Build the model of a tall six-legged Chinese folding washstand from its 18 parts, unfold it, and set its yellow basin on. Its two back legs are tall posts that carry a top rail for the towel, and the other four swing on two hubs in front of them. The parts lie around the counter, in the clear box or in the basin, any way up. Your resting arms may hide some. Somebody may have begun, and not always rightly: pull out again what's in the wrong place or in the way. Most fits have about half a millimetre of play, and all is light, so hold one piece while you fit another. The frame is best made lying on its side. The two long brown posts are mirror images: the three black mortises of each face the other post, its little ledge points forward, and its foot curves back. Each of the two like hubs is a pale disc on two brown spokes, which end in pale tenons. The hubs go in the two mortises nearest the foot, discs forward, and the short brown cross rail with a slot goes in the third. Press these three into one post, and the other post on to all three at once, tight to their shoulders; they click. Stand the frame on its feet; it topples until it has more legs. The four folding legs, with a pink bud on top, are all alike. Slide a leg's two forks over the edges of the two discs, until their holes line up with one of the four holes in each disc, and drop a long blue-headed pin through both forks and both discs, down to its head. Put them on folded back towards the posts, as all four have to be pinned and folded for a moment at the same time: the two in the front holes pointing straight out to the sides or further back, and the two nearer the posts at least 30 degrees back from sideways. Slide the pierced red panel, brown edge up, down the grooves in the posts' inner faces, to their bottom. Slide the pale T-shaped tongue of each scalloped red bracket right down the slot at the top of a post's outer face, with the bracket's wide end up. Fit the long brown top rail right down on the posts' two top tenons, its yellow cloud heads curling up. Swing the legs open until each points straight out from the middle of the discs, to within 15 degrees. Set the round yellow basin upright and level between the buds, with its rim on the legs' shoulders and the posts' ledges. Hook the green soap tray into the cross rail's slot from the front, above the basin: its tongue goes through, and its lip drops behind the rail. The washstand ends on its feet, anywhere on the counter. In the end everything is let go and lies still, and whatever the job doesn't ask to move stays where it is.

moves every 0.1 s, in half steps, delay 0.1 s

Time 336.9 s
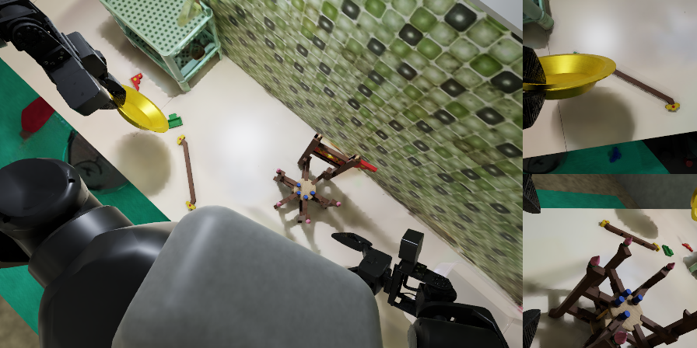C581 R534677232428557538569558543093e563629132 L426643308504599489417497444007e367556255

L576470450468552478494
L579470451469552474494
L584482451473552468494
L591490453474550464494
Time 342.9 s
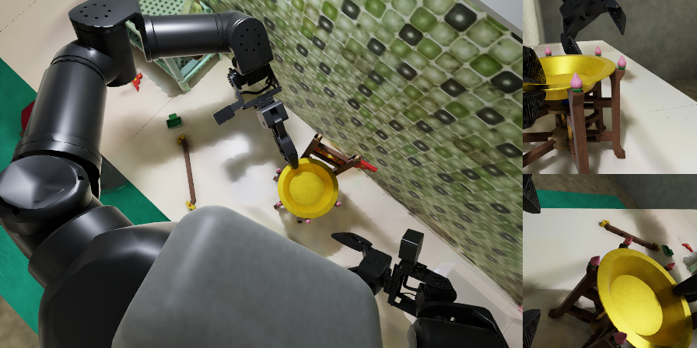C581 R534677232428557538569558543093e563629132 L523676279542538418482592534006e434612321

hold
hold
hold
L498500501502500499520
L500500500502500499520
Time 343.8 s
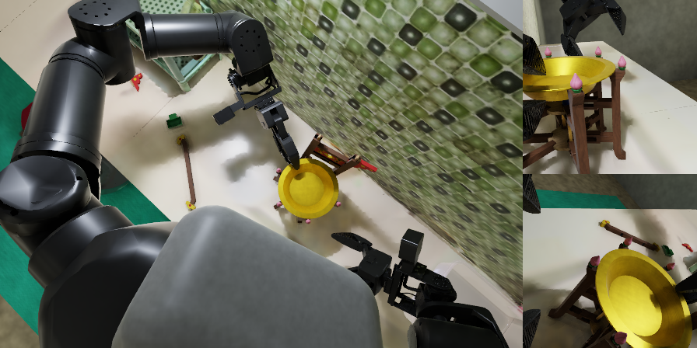C581 R534677232428557538569558543093e563629132 L523676279542538418482592534025e434612321

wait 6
L495498510
L492494518
L481488533503498503500
L471482543504496505500
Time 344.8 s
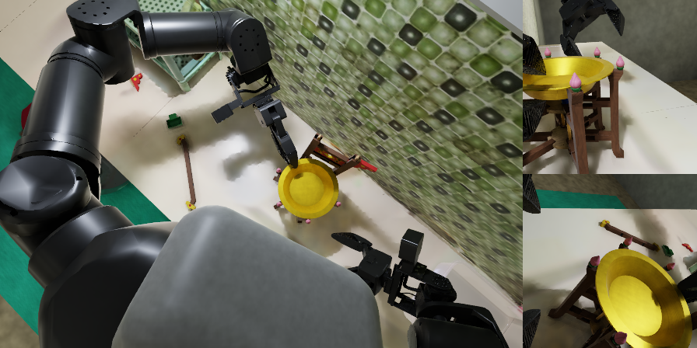C581 R534677232428557538569558543093e563629132 L522675281542538418482592534025e433611321

L449484554505490515500
L432488556507486523500
L406494560512478535508e422438504
L387498558514472541508e404430496
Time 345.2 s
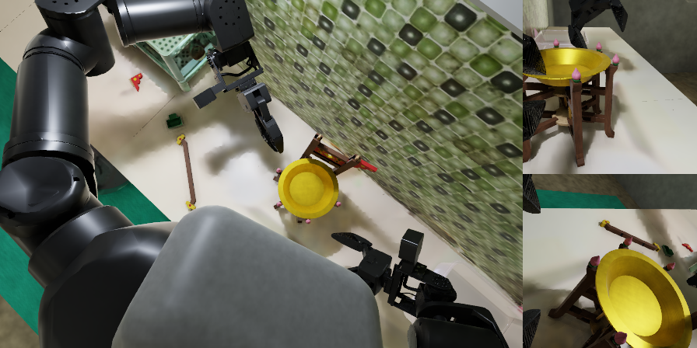C581 R534677232428557538569558543093e563629132 L511672291543547423467588535026e424604322

L371506561515466545511
L368506558515462545508
L368504558516460539510
L370502557516458537507
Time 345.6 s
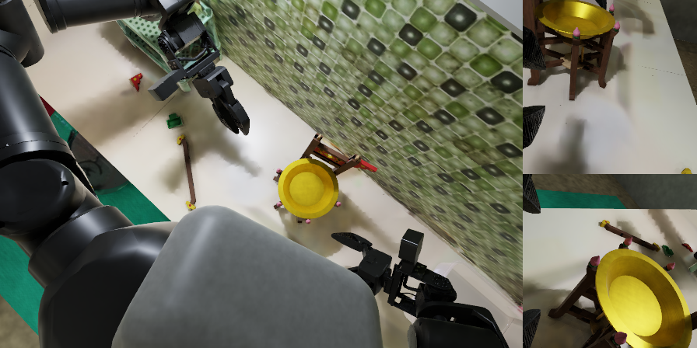C581 R534677232428557538569558543093e563629132 L486673303542568440434568532037e403592317

L371502556514454535510
L373500554516452531507
L371500553516450528510
L373498552517448525507
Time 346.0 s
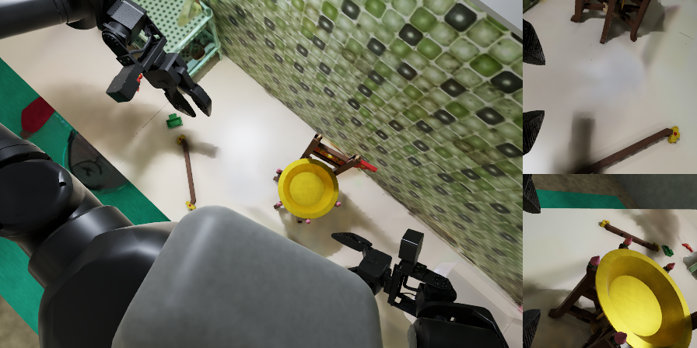C581 R534677232428557538569558543093e563629132 L460674316539584463412546512048e381583301

L373498554517446520509
L373498554517446517506e444478390
L370504554519446516506e455488393
L378506555519446513500
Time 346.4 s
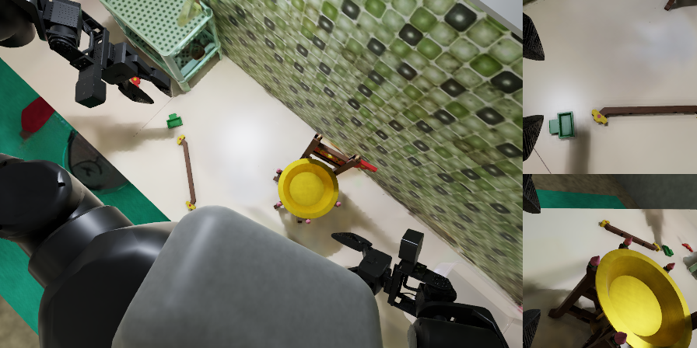C581 R534677232428557538569558543093e563629132 L433674328535593489407533482057e369576281

L391522560519454516500
L406538565518462521500
L430562571516474528500
L443580575513482536500
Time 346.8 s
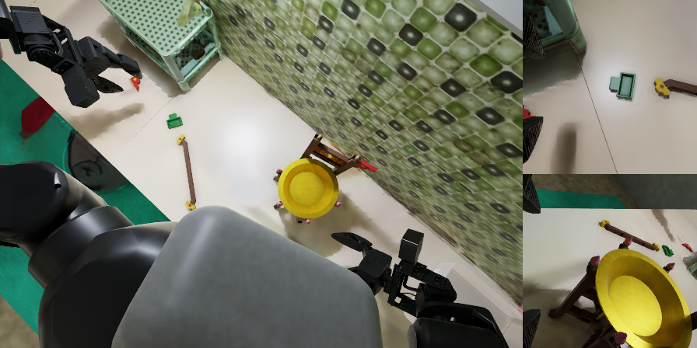C581 R534677232428557538569558543093e563629132 L411680342521597512413524458059e365575271

L461586571511490538500
L468584567510494536500
L477568549506494529500
L483552536503496521500
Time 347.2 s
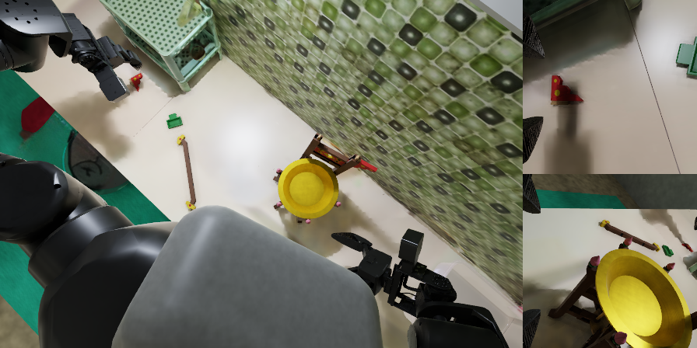C581 R534677232428557538569558543093e563629132 L402695357495597522413506452059e369580283

L489528515501498510500
L495512504
L496504498
hold
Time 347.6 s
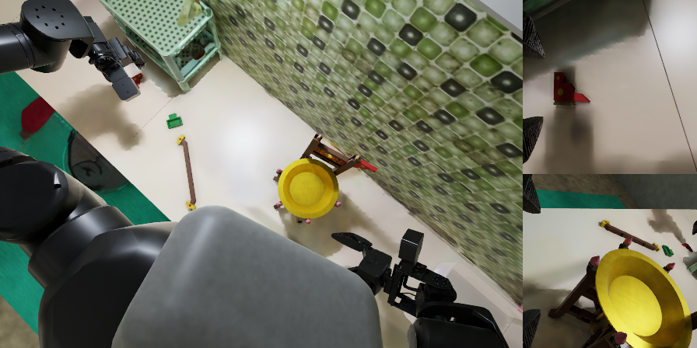C581 R534677232428557538569558543093e563629132 L401700360488597522413501450059e373582290

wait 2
L497512503
L495522507
L494536508
L492544509
